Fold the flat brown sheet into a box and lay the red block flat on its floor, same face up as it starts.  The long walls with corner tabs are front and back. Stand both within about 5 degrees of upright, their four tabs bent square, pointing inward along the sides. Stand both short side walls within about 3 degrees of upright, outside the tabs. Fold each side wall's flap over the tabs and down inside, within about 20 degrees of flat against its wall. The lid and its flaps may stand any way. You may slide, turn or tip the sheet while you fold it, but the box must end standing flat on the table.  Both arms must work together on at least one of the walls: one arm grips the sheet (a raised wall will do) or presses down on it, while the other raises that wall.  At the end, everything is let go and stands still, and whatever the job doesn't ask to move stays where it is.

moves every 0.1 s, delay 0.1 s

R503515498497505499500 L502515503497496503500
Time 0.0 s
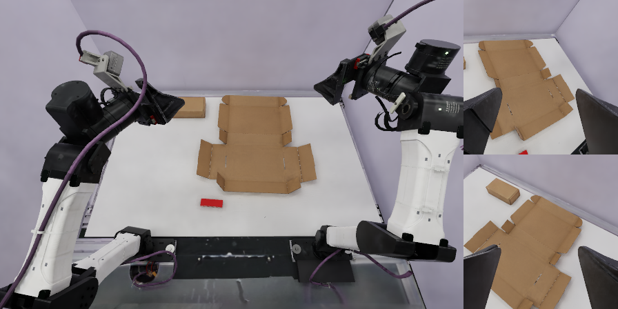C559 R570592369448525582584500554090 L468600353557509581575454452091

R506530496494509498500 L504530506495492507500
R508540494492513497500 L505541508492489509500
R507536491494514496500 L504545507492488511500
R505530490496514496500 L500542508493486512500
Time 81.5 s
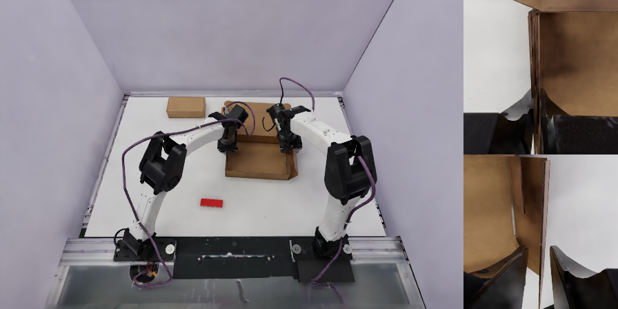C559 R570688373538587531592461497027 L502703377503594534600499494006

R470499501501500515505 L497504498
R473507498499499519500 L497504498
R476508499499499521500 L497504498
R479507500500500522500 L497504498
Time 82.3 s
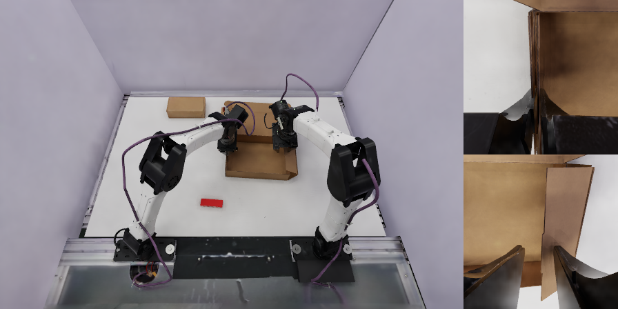C559 R561689374514593533599487497033 L502703377503594534600499494006

R496500498501501508500 L497504498
R490491498500499512513 L497504498
R486482496500498516513 L497504498
R502478496501497520525 L497504498
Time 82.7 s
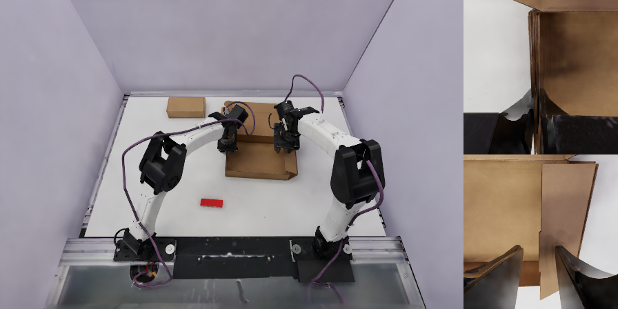C559 R560689374507594532600494496041 L502703377503594534600499494006

R517476497502497521517 L497504498
R524480497502496518512 L497504498
R523492496501497515517 L497504498
R514502495500496512516 L497504498
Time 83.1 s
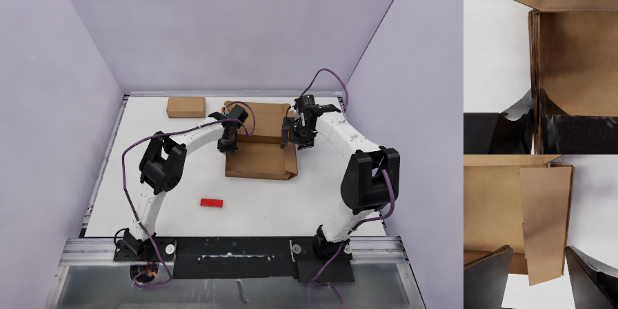C559 R568683375493593535599510493064 L502703377503594534600499494006

R509507494500496511512 L497504498
R507505496501497510500 L497504498
R505501499502497508500 L497504498
R500500500503497507508 L497504498
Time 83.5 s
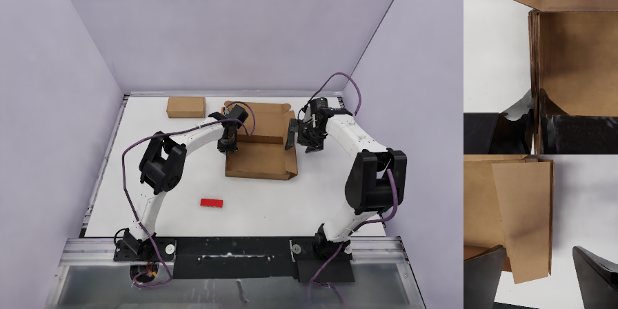C559 R574686373486593533598517492077 L502703377503594534600499494006

R496502500503497506508 L497504498
R496505498502497506506 L497504498
R498506498501498506500 L497504498
R499506499501498505500 L497504498
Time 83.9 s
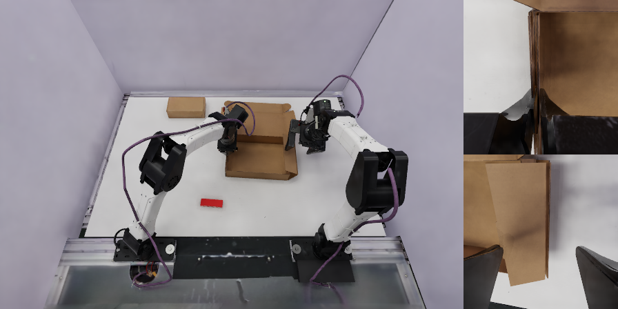C559 R574687373483593534598520493085 L502703377503594534600499494006

R498506499501499505500 L497504498
R496505498501498505500 L497504498
R496504498501498504500 L497504498
R496501499501498504500 L497504498
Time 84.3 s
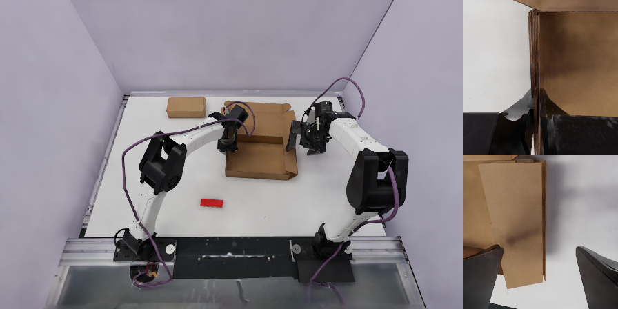C559 R575689373482592534597522493085 L502703377503594534600499494006

R496500499501498504500 L497504498
R496500499501498504500 L497504498
R496500499501498504500 L497504498
R497500499501499503500 L497504498
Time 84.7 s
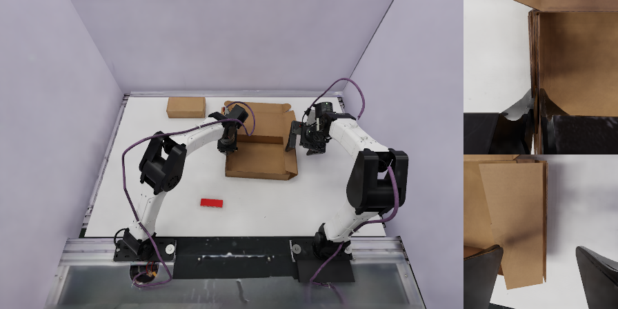C559 R575689373481592534597523494085 L502703377503594534600499494006

R497499499 L497504498
R498498500 L497504498
R499498500 L497504498
R500498500 L497504498
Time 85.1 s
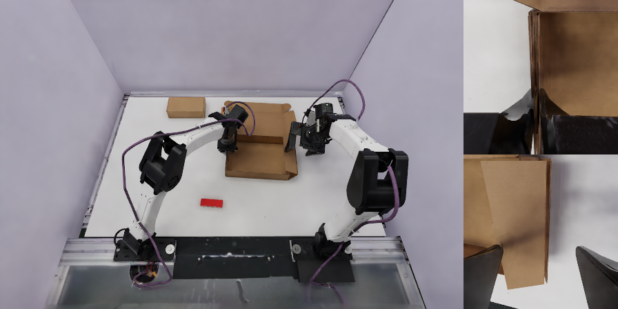C559 R574689373478591534597525494085 L502703377503594534600499494006

L497504498
L497504498
L497504498
L497504498
R501507504502499508500 L497504498
R501512508504498516500 L497504498
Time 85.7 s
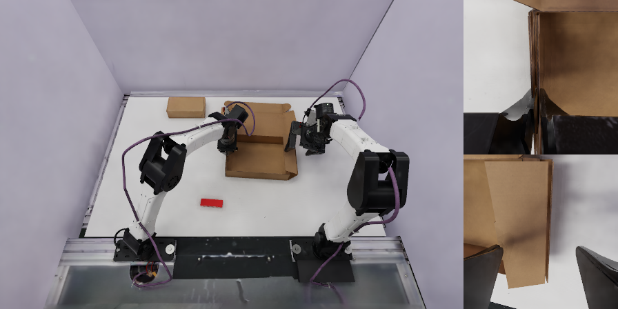C559 R574689373478591535596526495085 L502703377503594534600499494006

R503521505503499518500 L497504498
R502527502501499517500 L497504498
R494525501499498512493 L497504498
R490520501498498509493 L497504498
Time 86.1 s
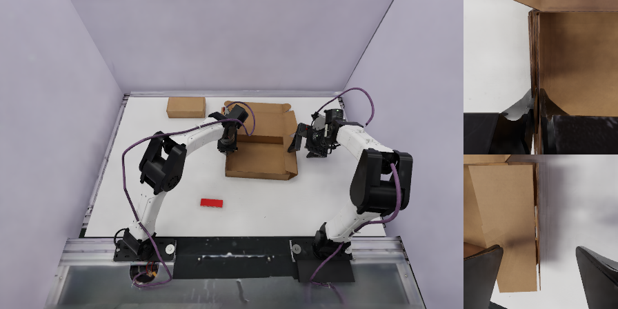C559 R577694373466586538592539493084 L502703377503594534600499494006

R481511503498500506462 L497504498
R474507503498502503467 L497504498
R474508501496503496474 L497504498
R474508499495503489500 L497504498
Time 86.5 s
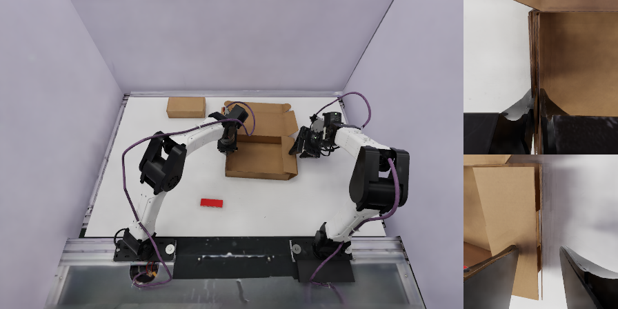C559 R574696374462584538590543493047 L502703377503594534600499494006

R481509501496503481500 L497504498
R488510503497503476500 L497504498
R497511505498503472493 L497504498
R503514505498504471493 L497504498
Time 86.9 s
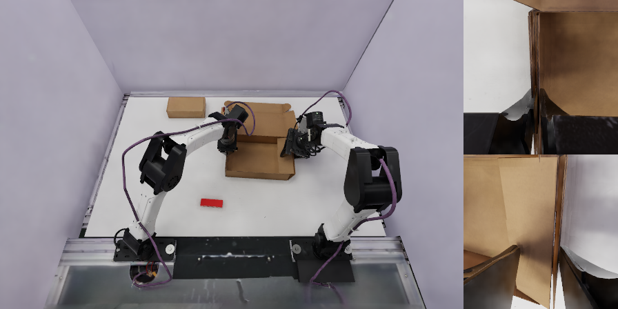C559 R566698373475590536596529495043 L502703377503594534600499494006

R501516504497503473500 L497504498
R496517501496502476500 L497504498
R499513501496501482487 L497502497498500501523
R505508500497501488487 L496500496498500501522
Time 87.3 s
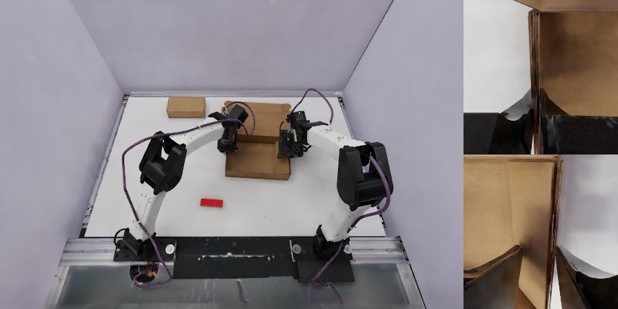C559 R564701373497593536600504496035 L502703377503594534600499494008

R508505500497502494478 L492487491496500503524
R509505500497502495486 L492470489495500503506
R509505500497502496490 L495462490495500503500
R507505500497502496492 L504449501501500498505
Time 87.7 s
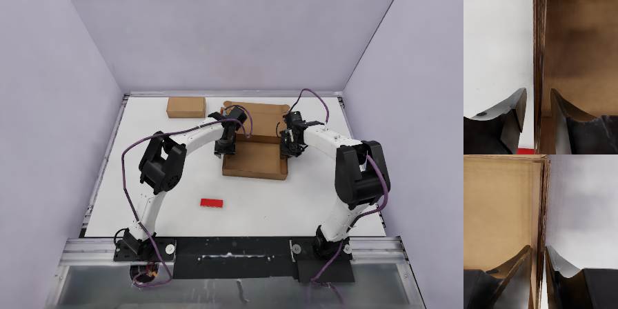C559 R564701373499593536600503496013 L498703373497596527600504495032

R507505500497502496493 L510444509505500495500
R507506500497502496500 L513442512507501493500
R505506500497501497500 L512451511507501493500
R505508499497501497494 L508464500506509493500
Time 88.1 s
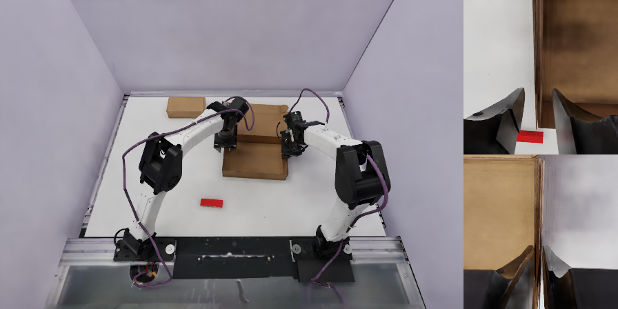C559 R565701373499593536600502496007 L499692375498596529600503495036

R505510499497502497494 L502477487505517494500
R505509499497501497494 L500479479505524494500
R505509498497501497494 L506472481508528490500
R505509498497501497494 L513467486510531486506
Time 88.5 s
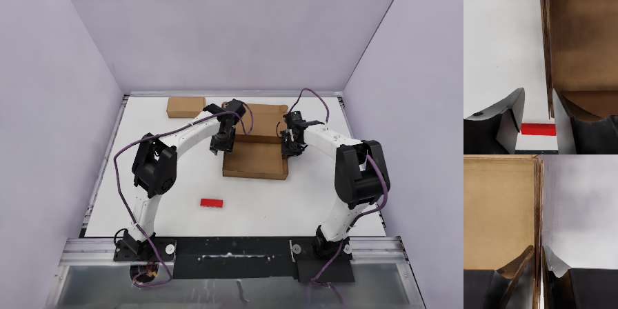C559 R565701374500593536600502496007 L494692368500597526598505480036

R504509498498501498494 L516469486510532486506
R504509498498501498494 L516473484509533486507
R504509498497501498494 L516476482509534487500
R504509498498501498494 L516477480508535487500
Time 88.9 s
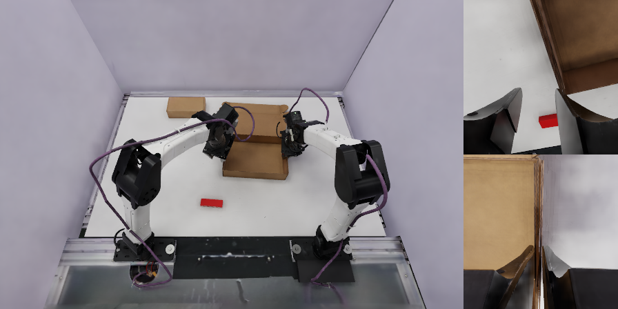C559 R565701374500593536600502496007 L492689362510596527591502459043

R504509498498501498494 L517477480508535487500
R504509498498501498494 L517477480508534487505
R504509498498501498494 L516478479508533487505
R504509498498501498494 L514480477507533487505
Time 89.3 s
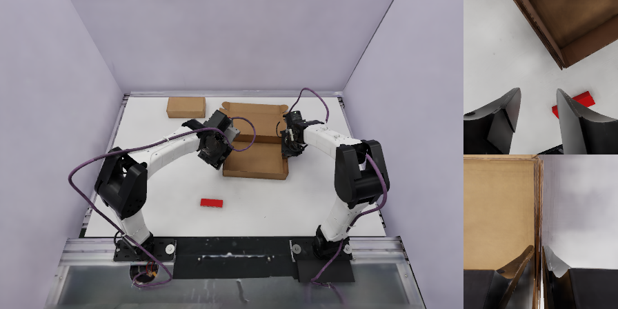C559 R565701374500594535600501496007 L490689354520595523577499436047

R504509498498501498494 L515481476507533487500
R504509498498501498494 L515482476507533487500
R504509498498501498494 L515483476507532487500
R504509498498501498494 L515484476507533487505
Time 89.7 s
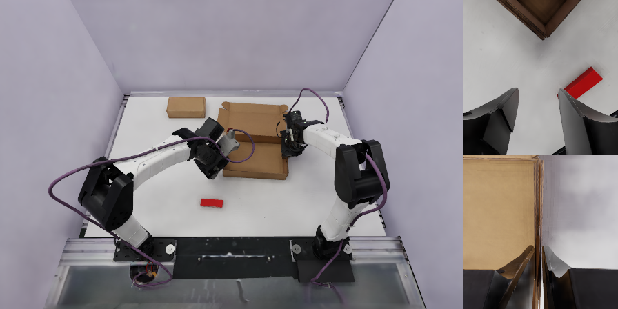C559 R565701374500594535600501496007 L487689346529594517558497419050

R504509498498501498494 L515484475506533487505
R504509498498501498494 L515485475506533487506
R504509498498501498494 L514486473505533487500
R504509498498501498494 L513488472505531487500
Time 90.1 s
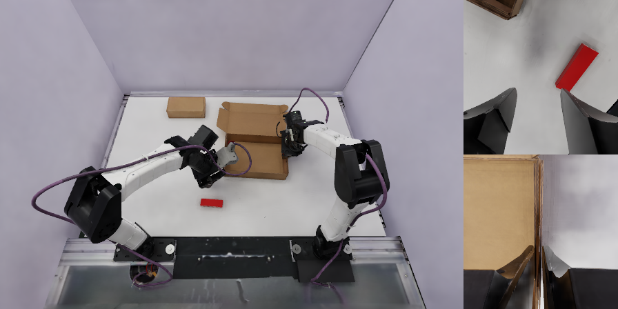C559 R565701374500594535600501496007 L484690337536593509533496406057

R504509498498501498494 L512488473504529488500
R504509498498501498494 L514487479503523489500
R504509498498501498494 L514487482502520489500
R504509498498501498494 L513488483501518490500
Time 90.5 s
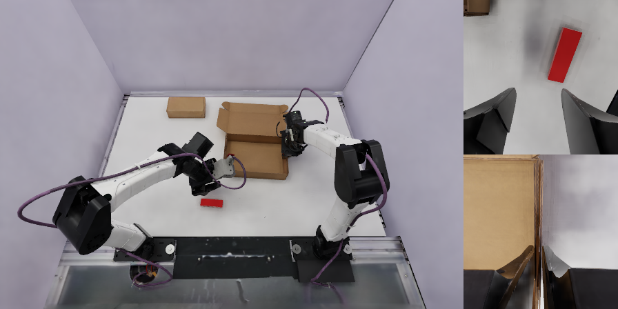C559 R565701374500594535600501496007 L483690332540592504516497401057

R504509498498501498494 L512489481501516491500
R504509498498501498494 L512488483501515491500
R504509498498501498494 L513487485501513491500
R504509498498501498494 L513487486500512491506
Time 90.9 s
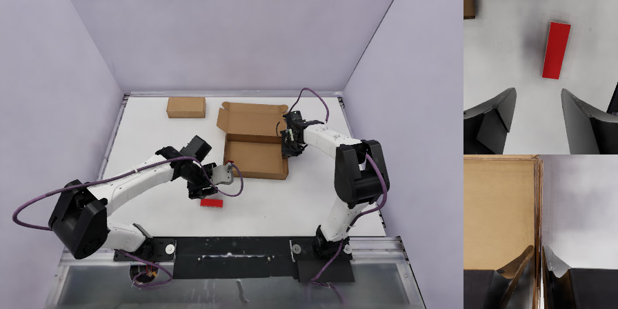C559 R565701374500594535600501496007 L482691328541591500506498400057

R504509498498501498494 L513488485500512491506
R504509498498501498494 L513489484500513491500
R504509498498501498494 L513488486500511491500
R504509498498501498494 L514487489499509491500
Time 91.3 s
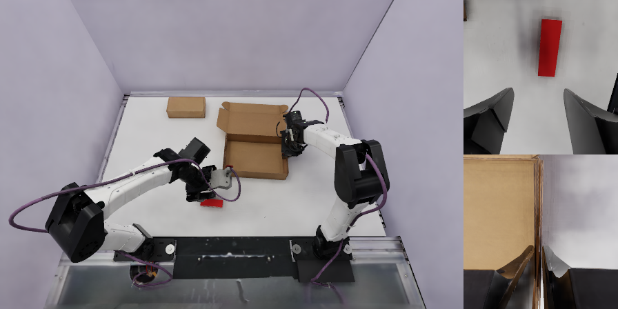C559 R565701374500594535600501496006 L482691326541591498499498400062

R504509498498501498494 L515487491499507491500
R504508498498501498494 L515488492499506491500
R504508498498501498494 L515488493499506491500
R504509498498501498494 L515487493499506491500
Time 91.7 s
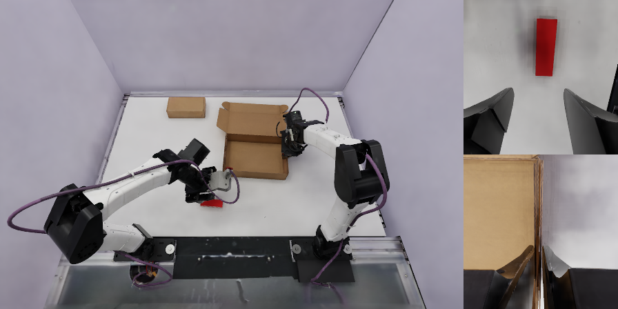C559 R565701374500594535600501496006 L482691325542591497496498400062

R504509498498501498494 L514488494500505492500
R504509498498501498494 L512490496500503494500
R504509498498501498494 L508493499500502496500
R504509498498501498494 L505496501
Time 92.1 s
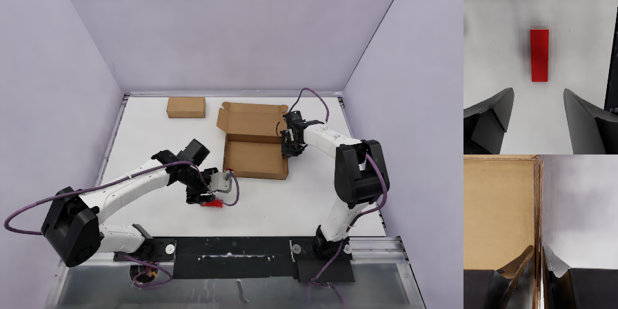C559 R565701374500594535600501496006 L485689323547588494492497400062

R504509498498501498494 L503497503
R504509498498501498494 L502497504
R504509498498501498494 L502498504
R504509498498501498494 L501499503
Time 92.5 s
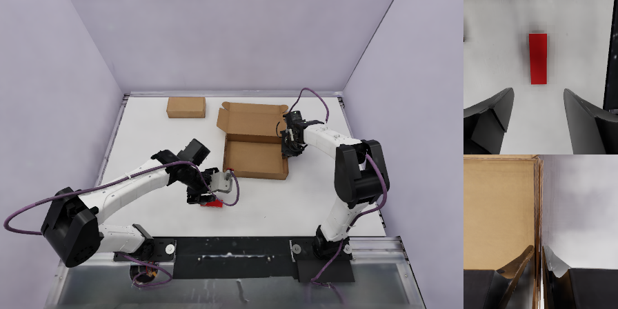C559 R565701374500594535600501496006 L485688323548587494491498400062

R504509498498501498494 L500501502
R504509498498501498494 L499502502
R504509498498501498494 L499502502
R504509498498501498494 L499502501
R504509498498501498494
R504509498498501498494
R504509498498501498494 L499502501
R504509498498501498494
R504509498498501498494
R504509498498501498494
R504509498498501498494
R504509498498501498494
R502504499498501498514 L503506503501499500500
R500500500499500499514 L508511506502498499500
R500501500499500499527 L509517505502497499500
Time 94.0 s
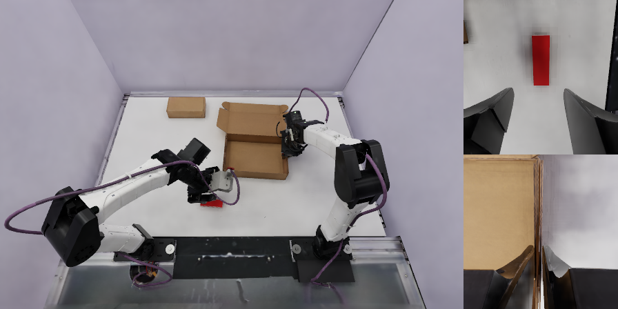C559 R565702374501594535600501496012 L486688324549587495491499400062

R499496501500500500516 L508521501501497499500
R499485498500500500513 L506523498500497500500
R500477493497500499500 L505522498500497500500
R501463491496500499500 L506522499
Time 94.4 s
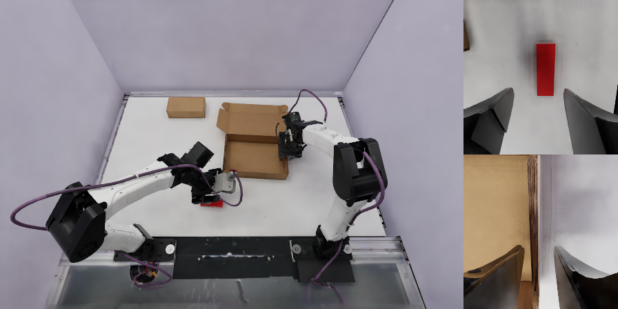C559 R566703372502595531600499495035 L489694325549587497492501400062

R501451490497500499500 L506522498
R499444496501500500500 L503525497
R498440502505500501500 L500527496
R497443505507500502500 L498526496499499500500
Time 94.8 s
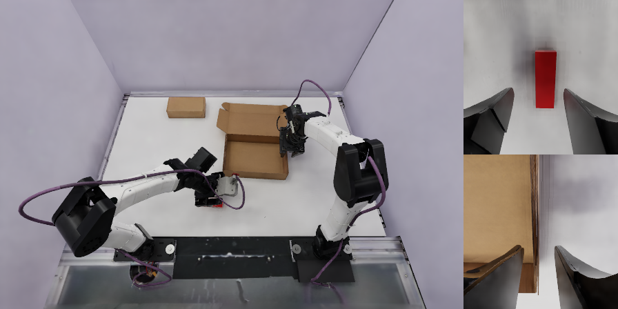C559 R566693373503596529600498495035 L490700324549587497493501400062

R508453499508500505517 L498521497499499501500
R518464492507500507517 L499516498
R524471486507500508512 L498512497
R520476485506498509500 L497511496499499501500
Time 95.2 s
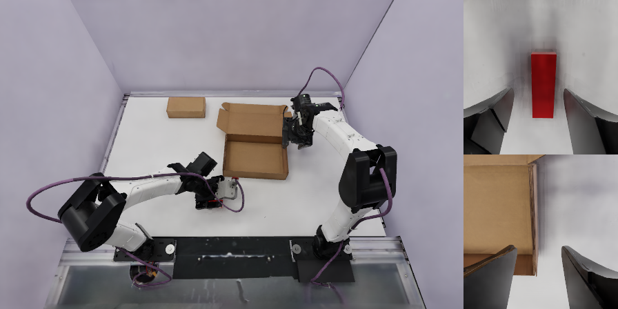C559 R569682374501594535600502493052 L490705324549587497493500400062

R508483488505496508500 L497509496
R502486492504495507508 L497508496
R501488494504496506508 L497508495
R502488494504497506506 L496507495
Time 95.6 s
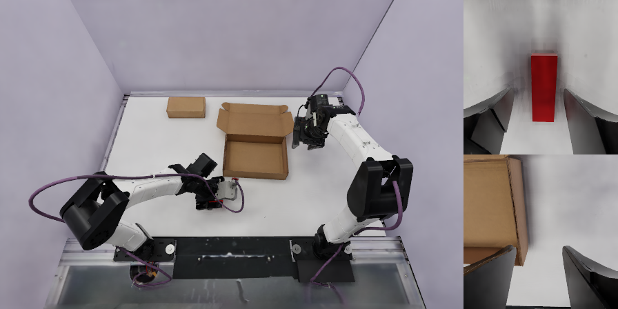C559 R576679372497593537599506492056 L490707324549587497493500400062

R503487494505498505500 L496507494
R502486494506498505500 L496507495498499502500
R501486495506498505500 L496507495498499502500
R501486496506497505500 L496507494498499502500
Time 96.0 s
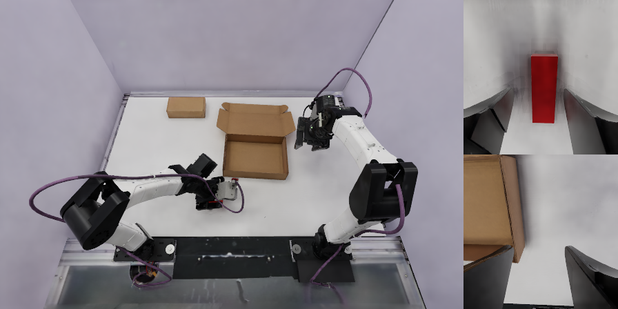C559 R579678370496592538599508491059 L490707324549587497493500400062

R499487498506497504500 L496506495
R496489499505497504500 L497505495
R494490499505497503500 L497504496
R493491499505497503500 L497504496
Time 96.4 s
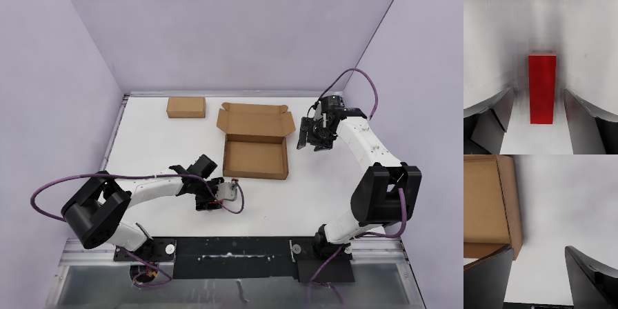C559 R581677370495592539599510491059 L489708324548587497493500400062

R494491499505497503500 L497503497
R494491500505497503500 L499501499
R494490501505498503500
R496492502504499502500
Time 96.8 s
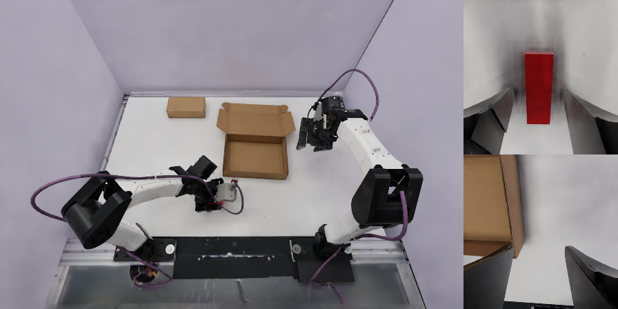C559 R580675369492591541599512493059 L489709323548588496494499400062

R497498502
R499502500
R500503500
R500502500
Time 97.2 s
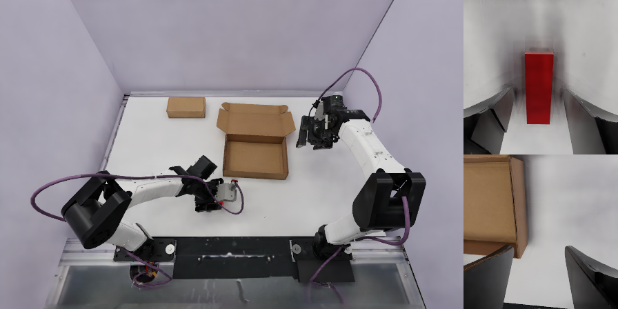C559 R579674370491590543599513494059 L489709323548588496494499400062

hold
hold
L500500500500500500460
L500500500500500500460
L500500500500500500460
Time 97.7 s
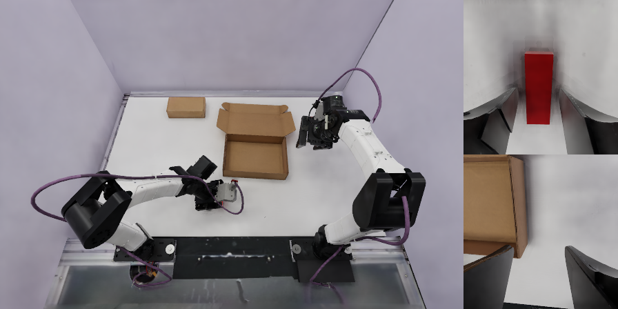C559 R579674370491590543599513494059 L489709323548588496494499400040

L500500500500500500473
L500500500500500500473
L500500500500500500473
hold
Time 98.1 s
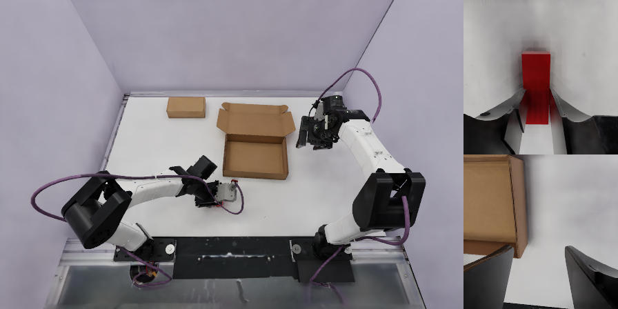C559 R579674370491590543599513494059 L489709323548588496494499400027

hold
L498492497498500501490
L496485495497500502490
L503466506498500501490
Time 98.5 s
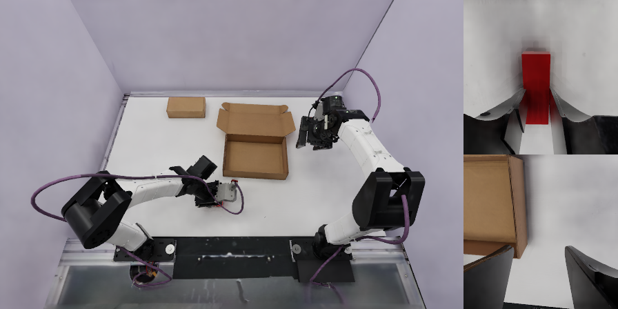C559 R579675370491590543599513494059 L489709323547588496494498400027

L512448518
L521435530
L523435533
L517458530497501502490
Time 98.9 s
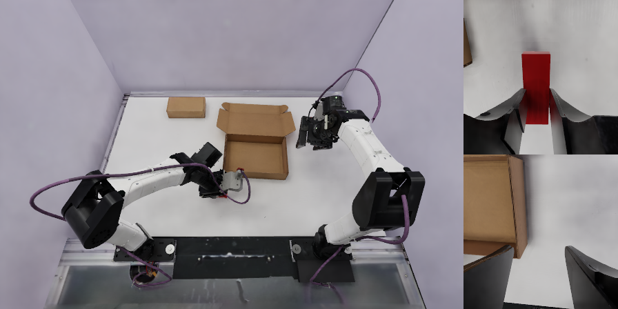C559 R579675370491590543599513494059 L495694330549587498494500400019

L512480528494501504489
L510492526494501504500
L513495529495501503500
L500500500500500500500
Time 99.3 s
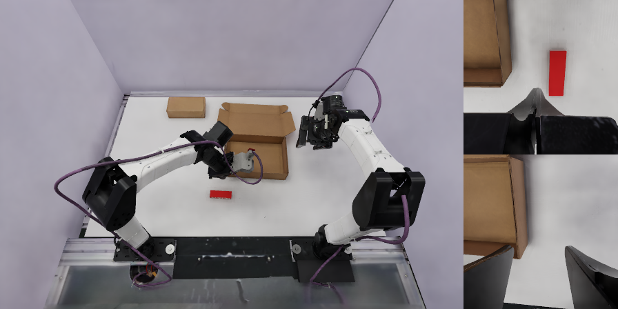C559 R579674370491590543599513494059 L502687340546588496495498400000

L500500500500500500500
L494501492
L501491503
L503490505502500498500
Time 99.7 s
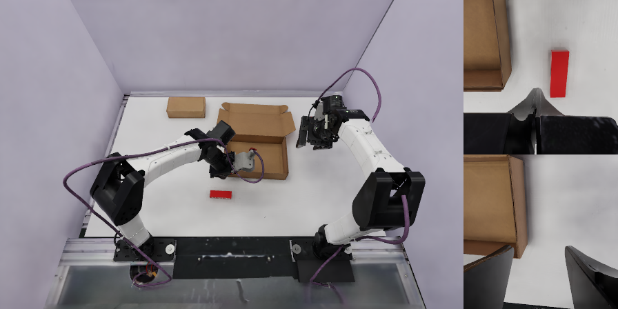C559 R579675370491590543599513494059 L501689341544589494495495400000

L503490505502500498500
L503494501505499494540
L503500496507498491540
L499508488508499491540
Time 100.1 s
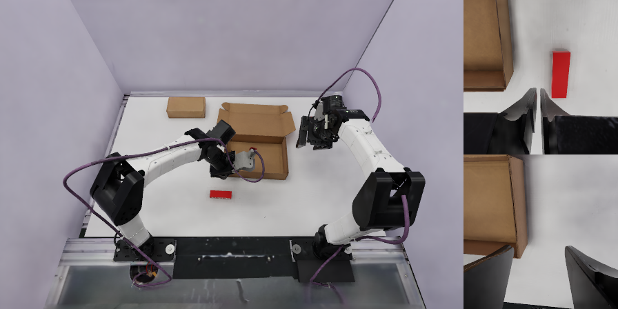C559 R579675370491590543599513494059 L502690341545589495496497400023

L496511482508500491522
L500515489507500492518
L502518497506500494510
L505514504504499495500
